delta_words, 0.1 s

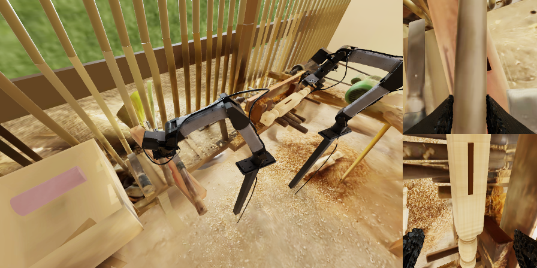R 669 502 946, -23 93 28, -59 -36 72, 92. L -202 626 500, -39 83 39, 88 21 43, 33. Camera 723, 0 70 72, 100 0 0

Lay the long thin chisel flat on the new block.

R right 0 open 1 L right 4 down 12 tipaway 0 close 33
